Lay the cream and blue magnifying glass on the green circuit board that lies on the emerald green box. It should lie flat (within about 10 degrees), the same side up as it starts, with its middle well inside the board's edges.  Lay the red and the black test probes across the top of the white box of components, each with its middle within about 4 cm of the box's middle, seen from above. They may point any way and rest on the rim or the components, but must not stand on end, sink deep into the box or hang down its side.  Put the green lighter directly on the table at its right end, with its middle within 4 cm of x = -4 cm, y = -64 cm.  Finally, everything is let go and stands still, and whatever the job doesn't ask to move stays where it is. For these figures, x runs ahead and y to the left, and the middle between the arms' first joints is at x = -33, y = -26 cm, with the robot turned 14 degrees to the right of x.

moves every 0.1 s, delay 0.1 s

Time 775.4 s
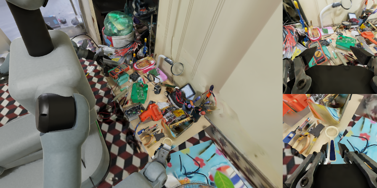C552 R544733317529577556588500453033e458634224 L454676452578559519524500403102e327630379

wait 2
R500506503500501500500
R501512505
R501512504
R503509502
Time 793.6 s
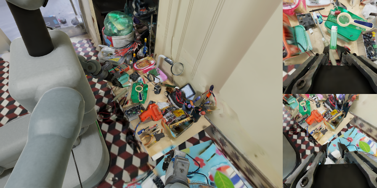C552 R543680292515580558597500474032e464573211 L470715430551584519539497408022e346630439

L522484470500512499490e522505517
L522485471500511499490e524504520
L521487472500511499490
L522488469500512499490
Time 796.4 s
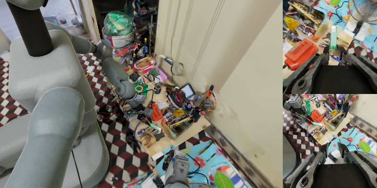C552 R543680292515580558597500474032e464573211 L523713346548583473454498411022e442641445

L519514476501502499490e536488482
L519516478502502499490
L518519478
L517518478500501500490e524495477
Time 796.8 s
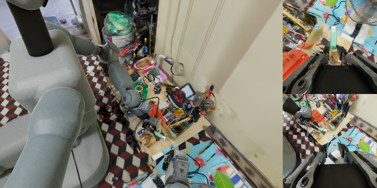C552 R543680292515580558597500474032e464573211 L529718337548583473452499412022e452639437

L514523480e523493479
L516525485
L512526488501501499490
L507517493
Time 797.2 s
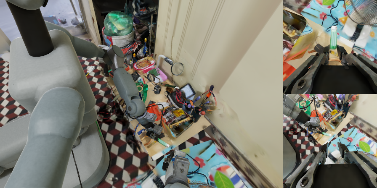C552 R543680292515580558597500474032e464573211 L536728327548583472450499413022e461639427

L504515497
L504515496e505500492
L501515496e504500492
L501512498
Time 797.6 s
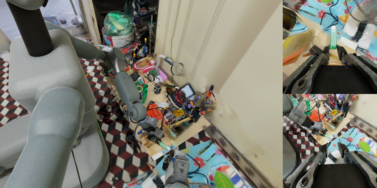C552 R543680292515580558597500474032e464573211 L537735325548583472450499413022e462641422

L502509499
L501507498
L501506497
L501505497
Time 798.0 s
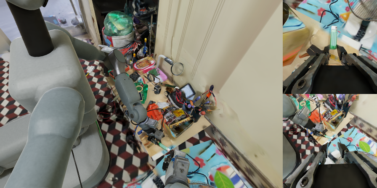C552 R543680292515580558597500474032e464573211 L538739325548583472450500413022e463641420

L501505497
L501505498
L501503498
L500501498
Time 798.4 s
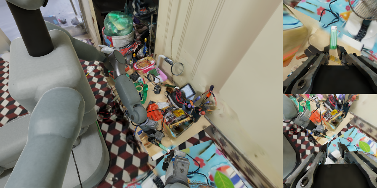C552 R543680292515580558597500474032e464573211 L538741324548583472450499413022e463642419

hold
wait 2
L499500499500500500514
L499500499500500500513
L499500499500500500511
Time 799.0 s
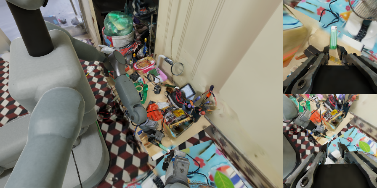C552 R543680292515580558597500474032e464573211 L538741324548583472450499413027e463642419

hold
hold
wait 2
L496486504
L492473508
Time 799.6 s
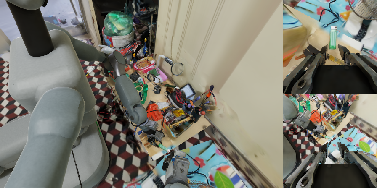C552 R543680292515580558597500474032e464573211 L538741324548583472450500413034e463642418

L489461516500502500488
L485456521501503501488
L484457528502503501492
L483461531501503501500
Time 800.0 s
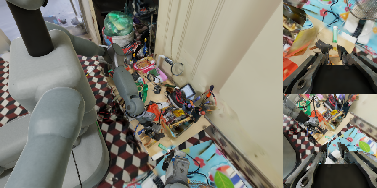C552 R543680292515580558597500474032e464573211 L532727332546585473449500414024e460636431

L485470531501502501500
L487475528502502500500e499465529
L487479525502503500500e503461525
L489482530503503500500
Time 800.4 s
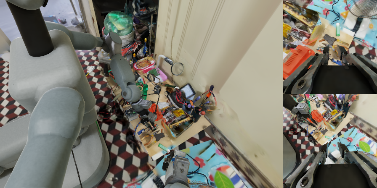C552 R543680292515580558597500474032e464573211 L526717343543586473447500415023e458627443

L487485531502502501500
L487486529502502501500
L487487530502502501500e493463521
L488488531502503501500e494458520
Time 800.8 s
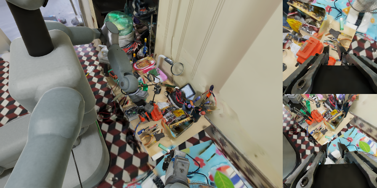C552 R543680292515580558597500474032e464573211 L520710356541587475444503417023e453615454

L489489534502503500500
L489490534502502500500
L488492534502502501500e486467516
L490492533e489464513
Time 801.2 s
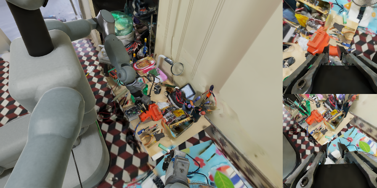C552 R543680292515580558597500474032e464573211 L515706369539588475441504420023e447602462

L491494536503502500500
L491496537503502501500
L491496535502501501500
L492496536502501501500e484472508
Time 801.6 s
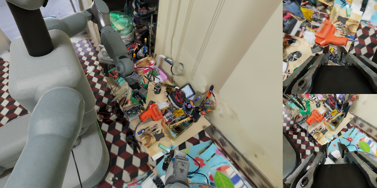C552 R543680292515580558597500474032e464573211 L511704383538589476438505421023e441590467

L491498536502502501500e486470506
L494498537503502500500
L494499538503501501500
L495499538502501501500
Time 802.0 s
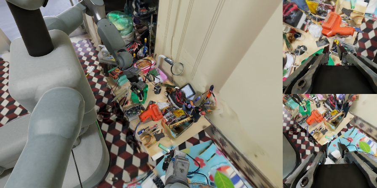C552 R543680292515580558597500474032e464573211 L507703396536591477436506424023e433581470

L496500538502501500500
L496501538502501500500e487482502
L497501538502501501500e490482501
L498501540503501501500
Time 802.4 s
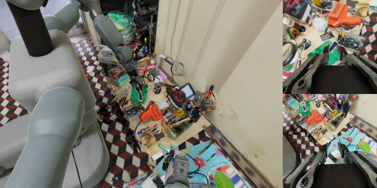C552 R543680292515580558597500474032e464573211 L505703410534591478434507426023e426576472

L499502539503501500500
L500502539
L500502538502501501500
L502503540503501501500
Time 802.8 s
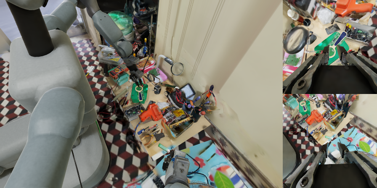C552 R543680292515580558597500474032e464573211 L504704425533592480432508428023e422573473

L505503540503501500500
L504504539502501500500
L505504539502501500500
L507505540503501500500
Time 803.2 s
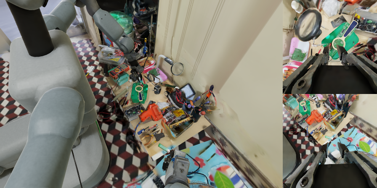C552 R543680292515580558597500474032e464573211 L505706439532593481429510430023e421572473

L507505539
L508507537502501501500e501509501
L508509538503502501500e504511501
L512507536
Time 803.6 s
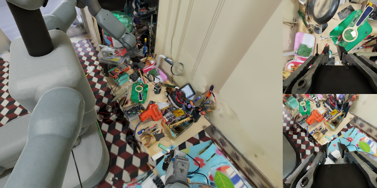C552 R543680292515580558597500474032e464573211 L507708452530594483428511432023e421573473

L511509535502501500500
L512511536503501501500
L511511536503501501500
L511515533503501500500e512518498
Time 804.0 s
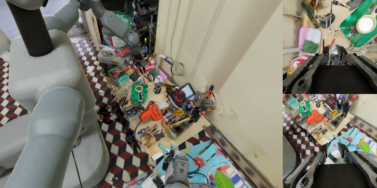C552 R543680292515580558597500474032e464573211 L511712465529594485426512434023e426576472

L511520531503501500500e512523498
L510520526
L507512518
L504512512
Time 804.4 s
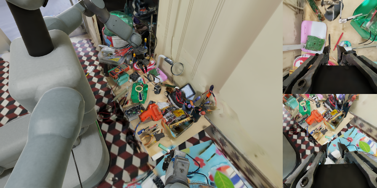C552 R543680292515580558597500474032e464573211 L515719476528595487424514436023e431584471

L504514507501500500500
L503515506
L503511506
L503509505
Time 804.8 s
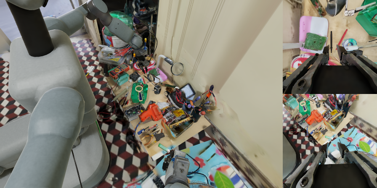C552 R543680292515580558597500474032e464573211 L516725480528595488424514436023e435589470

L502507504
L502506503
L502505503
L502505502
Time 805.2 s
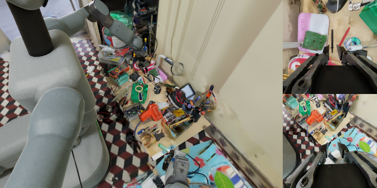C552 R543680292515580558597500474032e464573211 L517728481528595488424515436023e437591469

L502504502
L502504502
L502502501
hold
